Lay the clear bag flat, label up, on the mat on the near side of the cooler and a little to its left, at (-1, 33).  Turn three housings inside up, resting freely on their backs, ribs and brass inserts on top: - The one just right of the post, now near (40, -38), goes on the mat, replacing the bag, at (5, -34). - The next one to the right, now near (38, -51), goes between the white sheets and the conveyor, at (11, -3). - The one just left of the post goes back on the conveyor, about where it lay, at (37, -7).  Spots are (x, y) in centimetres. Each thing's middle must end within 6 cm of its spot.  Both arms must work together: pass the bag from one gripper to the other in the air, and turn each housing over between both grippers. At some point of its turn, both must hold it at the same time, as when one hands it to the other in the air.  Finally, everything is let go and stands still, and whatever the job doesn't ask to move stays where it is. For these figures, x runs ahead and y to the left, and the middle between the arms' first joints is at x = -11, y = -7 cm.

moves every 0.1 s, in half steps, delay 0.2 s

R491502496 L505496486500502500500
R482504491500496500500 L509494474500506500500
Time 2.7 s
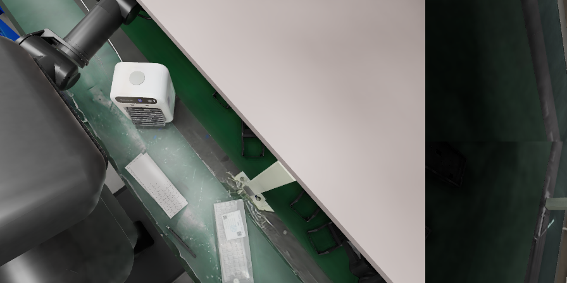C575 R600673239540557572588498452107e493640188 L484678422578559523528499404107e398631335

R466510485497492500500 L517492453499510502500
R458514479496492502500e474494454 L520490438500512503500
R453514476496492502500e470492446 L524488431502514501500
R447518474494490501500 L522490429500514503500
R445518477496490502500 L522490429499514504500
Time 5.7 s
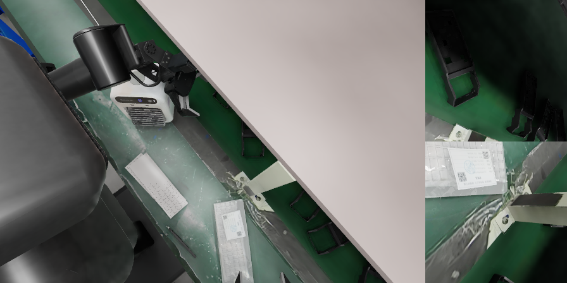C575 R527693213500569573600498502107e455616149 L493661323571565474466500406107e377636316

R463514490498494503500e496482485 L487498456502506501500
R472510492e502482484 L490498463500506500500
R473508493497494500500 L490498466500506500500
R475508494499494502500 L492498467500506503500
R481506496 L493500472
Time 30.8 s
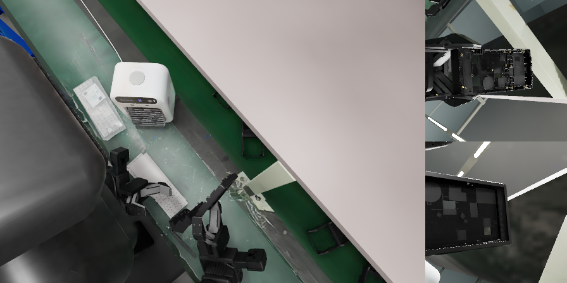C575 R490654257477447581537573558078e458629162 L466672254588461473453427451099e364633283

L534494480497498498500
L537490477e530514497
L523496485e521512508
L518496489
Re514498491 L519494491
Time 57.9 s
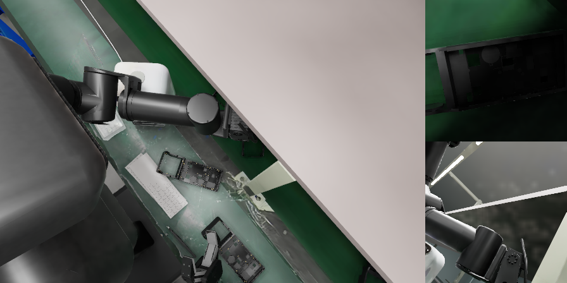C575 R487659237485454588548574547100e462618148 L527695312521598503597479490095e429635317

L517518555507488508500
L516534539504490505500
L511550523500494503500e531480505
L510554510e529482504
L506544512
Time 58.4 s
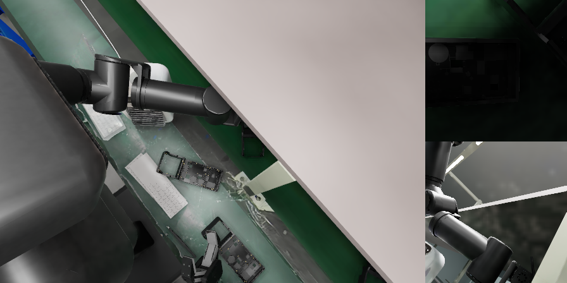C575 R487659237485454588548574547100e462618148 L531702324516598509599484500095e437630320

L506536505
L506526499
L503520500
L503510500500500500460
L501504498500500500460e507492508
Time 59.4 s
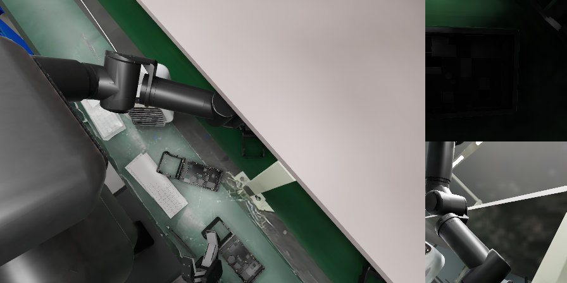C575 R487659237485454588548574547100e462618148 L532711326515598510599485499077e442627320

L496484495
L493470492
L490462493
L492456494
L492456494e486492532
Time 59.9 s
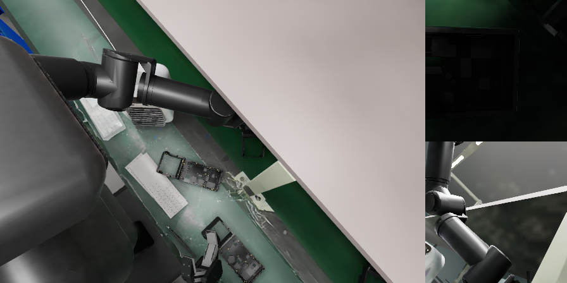C575 R487659237485454588548574547100e462618148 L531705325515598510599485499077e440627323

L494466495e493488530
L497472500
L498486499
L500496497
hold
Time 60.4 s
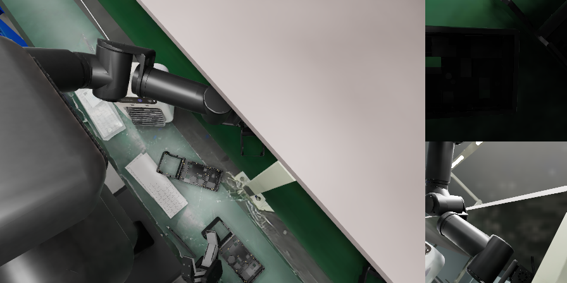C575 R487659237485454588548574547100e462618148 L530698324515598510599484500077e437626328

hold
R499498502499500502500 L495488496498504496490
R499498504 L493478492497508490490
R500496507501498506500 L488464486493516480490
R502494511500498507500 L484452481490520473490
R503492517499500509500 L476446482490522470490e423496550
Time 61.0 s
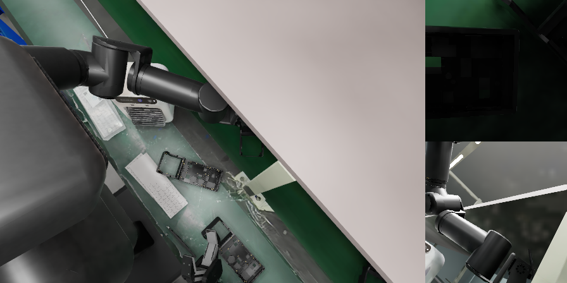C575 R487659238486454588546575547100e462618148 L529693321524597507597477493077e431626331

R501490518500500510500 L478444479490522470490e424492546
R499490522501500513500 L475444479491522471490
R501488526499500514500 L478444476490522470490
R503486530499498514500 L477444478491522469490
R502486528499498514500 L477446478491522469490
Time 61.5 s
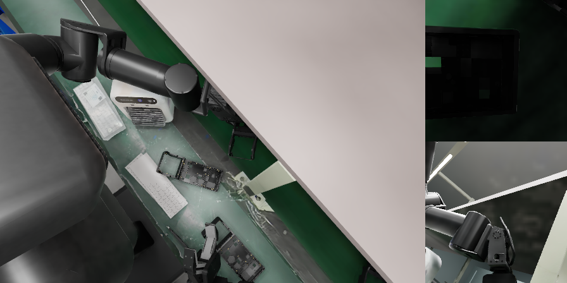C575 R488657243491454588539580546100e462618148 L525678315549587491584450478077e414625341

R503486527499500514500 L475448477490522470490
R503488527499500514500 L475448477491522471490
R503488527499500514500 L476448475491522471490
R502486528499500514500 L477448473491524471490
R502486528499498514500 L477450473491522471490
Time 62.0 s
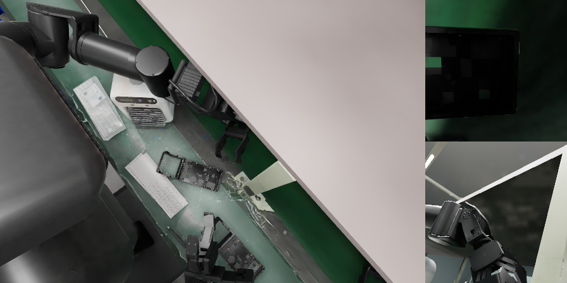C575 R489655250497455589528585544100e462618148 L519664308568568472560427469077e400620347

R502486528499498514500 L477450473490522470490
R504486528499500514500 L477452471490522470490
R503486527499500514500 L478454472491522471490e473492503
R502486528499500514500 L478454469492522470490e478496499
R502486528499500514500 L478454469490522470490
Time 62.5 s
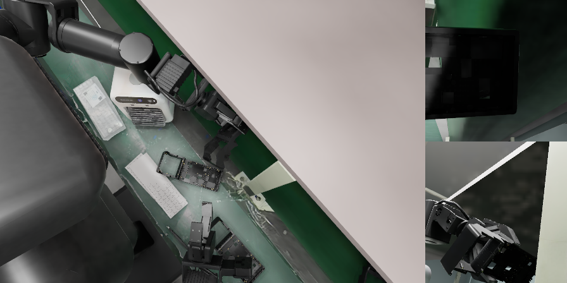C575 R490652257502457590516589543100e462619149 L514650300575544451530411466077e392616351

R502484534500500517500 L476456468491522471490
R504482538499498519500 L480456470491520471490
R501476546499498519500 L484466478494516478490
R499474552499500519500 L489476485496512485490
R492472551502500514500 L496488495498506493490
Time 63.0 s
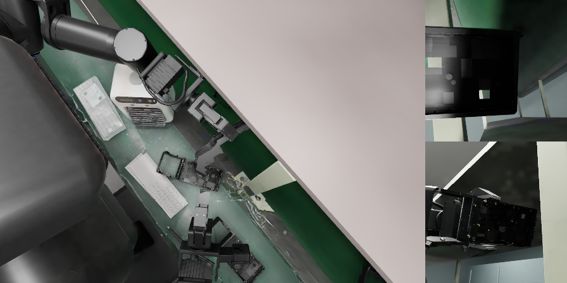C575 R491649266509460591501592540100e461621151 L509639291573520434500404471077e389615351

R490474545502500507500 L502496501
R490480537 L503498502
R493486522 L502496501
R497488518
R499488519
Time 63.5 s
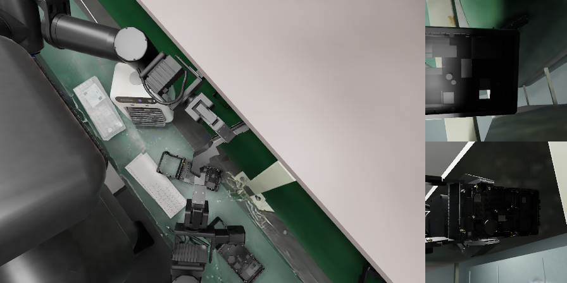C575 R489644276512460591495591540100e459624155 L508638291572518432497404472077e389614351

R500488520
R501490516
R499492512
R499492512
R501492513
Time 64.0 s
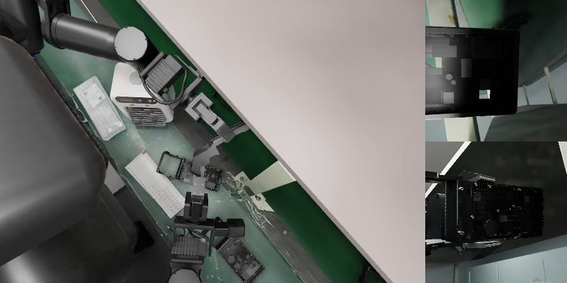C575 R489643280512461591495591540100e458626157 L508638291571518432497404472077e389614351

R503492512
R501494508500500500460
R500496503500500500460
R499496502502500501460
R500498500502500501460
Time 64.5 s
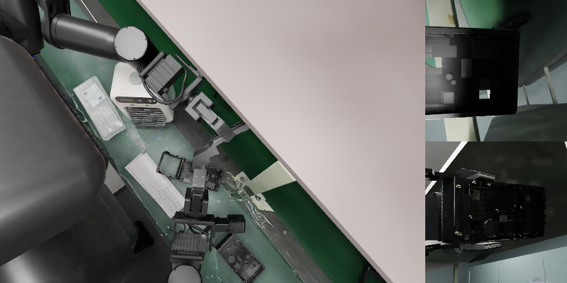C575 R489642282511461591495592540076e458627158 L508638291572518432497404472078e389614351

R500498500500500500460
R500498500500500500460
L498500499500500500529
L498500499500500500529
L491496506500500500525
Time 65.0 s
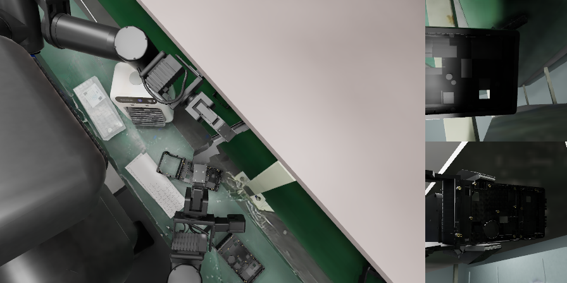C575 R489641282512461591495592540076e458627159 L508637291572518432497404472080e388614351

L485494514500500500509
R498508503494500498490 L470490530
R497516508486500495490 L458488541
R495524514477500488490 L451492551
R494532518472502484490 L448498551
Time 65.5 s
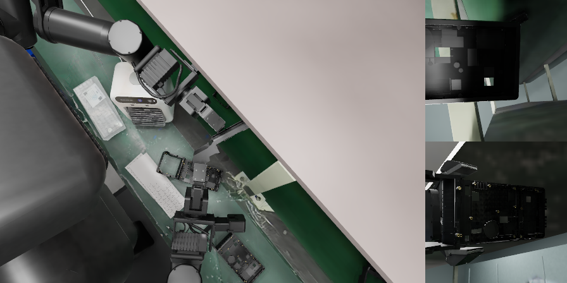C575 R489643283511465593497593536076e458626158 L503634296571516432496404473106e384609353

R494534518470502483490 L445504551
R491534518467502484490 L445506551
R493532520467502484490 L446508550
R492532521469502485490 L449510549
R492532521469502485490 L460512538
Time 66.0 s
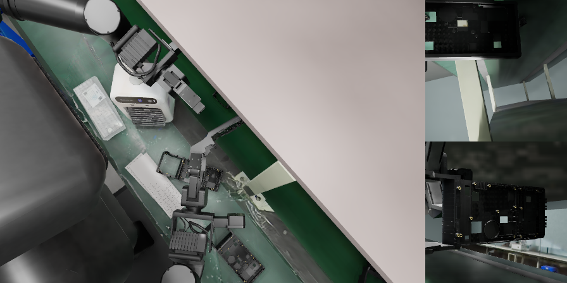C575 R487653288509492599512599507076e456626158 L490633308571516432495404473106e374597356

R492532521470502483490 L470512530
R495530521470500483490 L484508515
R496530522469500482490e509514514 L494506508
R499530524469502482490 L499504502
R501530526470502483490 L499504502
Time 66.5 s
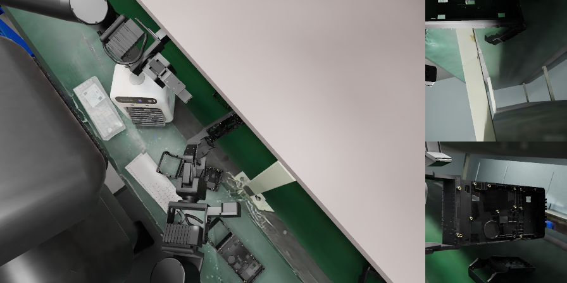C575 R486663293511522597527593476076e455627161 L484634313571517432496404472106e369591357

R506530526470500483490 L498504503
R510528527470500483490e524526532 L498504503
R515528526470502483490e528528536 L499504502
R515530526469500482490 L499504502
R520532527469500482490 L499504502
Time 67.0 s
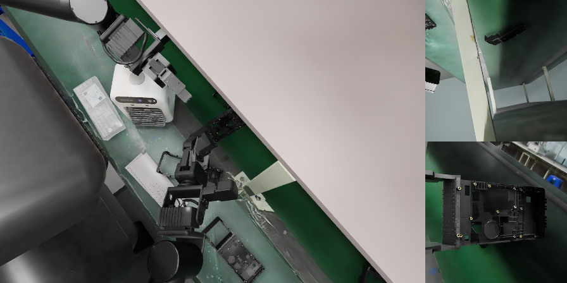C575 R488673298518547586539577449076e458633168 L484634313571517432496404472106e369591357

R526530529470500483490 L499504502
R532532528470500483490e543530556 L499504502
R536532529469500482490e552528561 L499504502
R540532530470500480490 L499504502
R545532530471500482490
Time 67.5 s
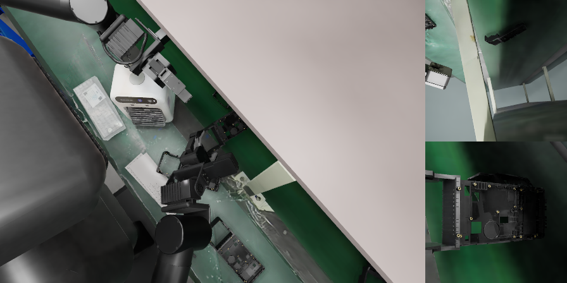C575 R494683303528568568549551429076e466639181 L484634313571517432496404472106e369591357

R548534530469500482490e553518573
R552534531469502482490e560514577
R552536533470500480490
R548538530470500483490
R529522521483500490490
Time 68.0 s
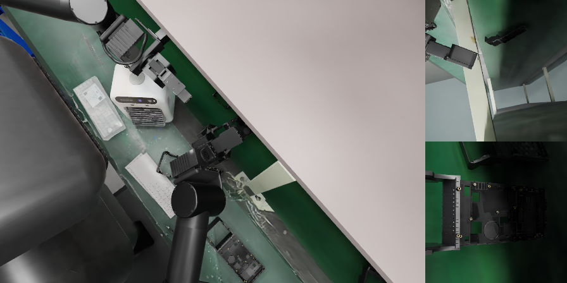C575 R505693308540580545553520418076e477643197 L484634313571517432497404472106e369591356

R524518518489500492490e546496536
R522528514486500492490e552494533
R529526514485498489490
R519514511492500494490
R508514509
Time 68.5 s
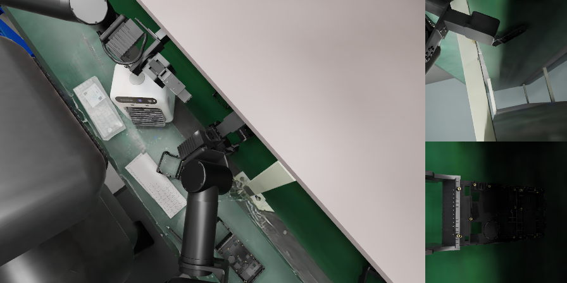C575 R512700312546582533554504416076e485643208 L484634313571517432497404472106e369591356

R508516506498500499490e529494511
R506516505e535492510
R512512504496498495490
R506510505
R504510505
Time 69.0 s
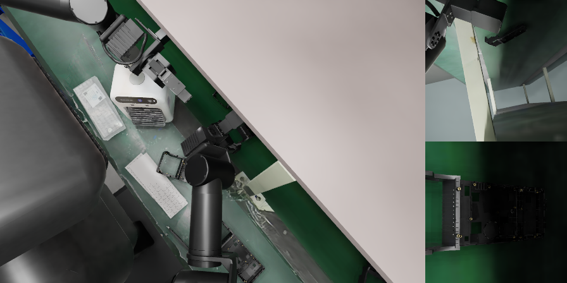C575 R513704313547582531554501416076e489642212 L484634313571517432497404472106e369591356

R504510505e520494507
R503512502e524494508
R507506500500500497532
R504502501498500499532
R502500501500500500528
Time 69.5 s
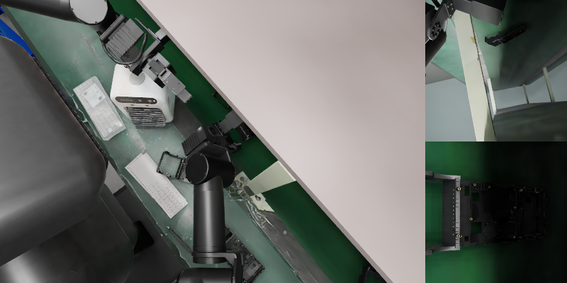C575 R514707314548582531554501416078e492641213 L484634313571517432497404472106e369591356

R502500501500500500511e510496503
Re512498501
R504500501
hold
hold
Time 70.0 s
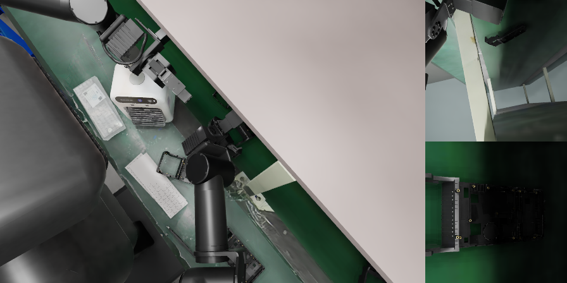C575 R514706314548582531554501416107e494641213 L484634313571517432497404472106e369591356

hold
R500488497
R496476495
R489452495
R484438488
R483428490
R483430490
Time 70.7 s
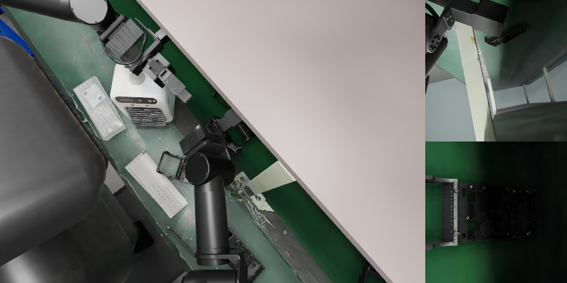C575 R512698313548582531554500416107e494641212 L484634313571517432497404472106e369591356

R488446493
R492462494
R496484495
R498496499
hold
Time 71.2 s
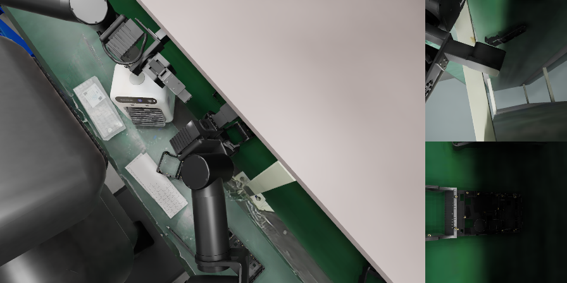C575 R509686311548582531554500416107e495641210 L484634313571517432497404472106e369591356

hold
hold
hold
hold
hold
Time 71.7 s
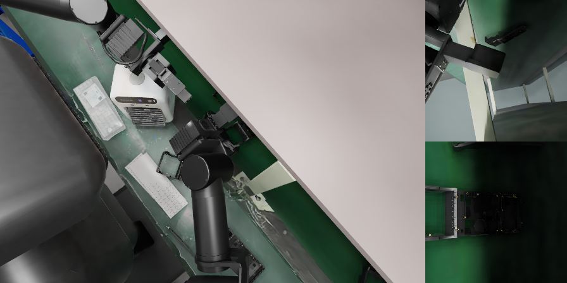C575 R509686311548582531554500416107e495641210 L484634313571517432497404472106e369591356

hold
hold
hold
hold
hold
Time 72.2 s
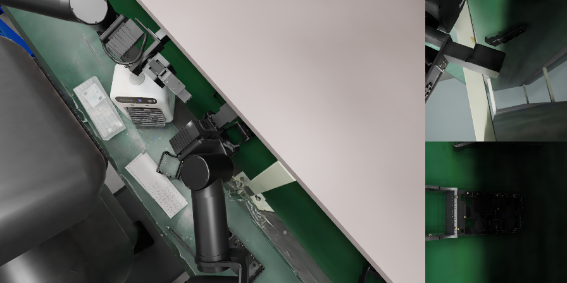C575 R509686311548582531554500416107e495641210 L484634313571517432497404472106e369591356

hold
